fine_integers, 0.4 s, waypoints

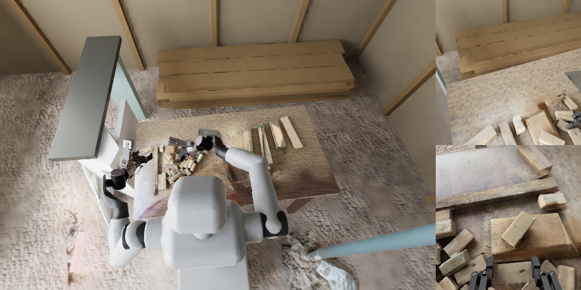R 493 166 57, 11 69 -71, 99 -16 0, 46. L 466 327 168, 79 -23 -57, -28 -96 0, 71. Camera -127 -40 1279, 49 -3 -87, -8 -100 -1
49272,16587,5708,-19235,-16395,-7862,4614,46623,32696,16788,26475,-3871,13818,7060

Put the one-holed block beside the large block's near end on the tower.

50619,21851,8534,-21893,-13508,-9108,4128,46623,32697,16788,26475,-3871,13818,7060
